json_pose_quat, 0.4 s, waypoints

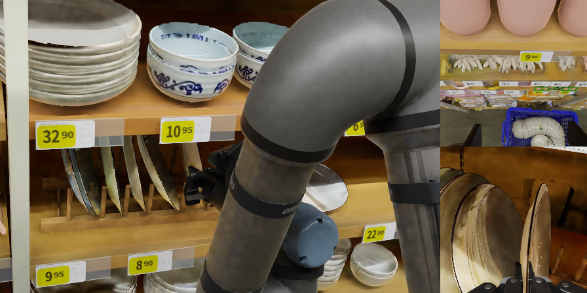R 601 -319 126, 93 18 -33, 23 -96 15, 7. L 374 365 419, 46 -2 -89, 2 -100 3, 88. Camera -138 13 707, 75 -37 -54, -34 -93 17
{"right": {"position": [0.601, -0.319, 0.126], "rotation": [0.008, -0.802, -0.140, -0.580], "gripper": 0.007}, "left": {"position": [0.374, 0.365, 0.419], "rotation": [0.013, 0.971, 0.012, 0.237], "gripper": 0.088}}

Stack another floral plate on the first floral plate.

{"right": {"position": [0.441, -0.311, 0.174], "rotation": [0.075, -0.916, -0.054, -0.391], "gripper": 0.000}}
